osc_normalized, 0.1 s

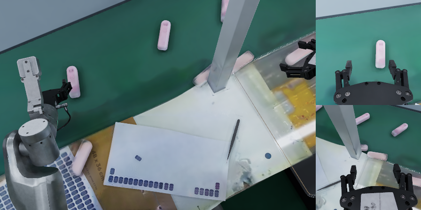R 363 -419 234, 75 32 -58, 40 -92 0, 70. L 592 134 131, 75 -18 -64, -20 -98 4, 70. Camera 121 56 1049, 31 -15 -94, -44 -90 0

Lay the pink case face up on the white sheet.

[0.000, 0.000, 0.000, 0.000, 0.000, 0.000, -1.00, 0.026, -0.073, -0.083, 0.037, 0.095, -0.013, -1.00]
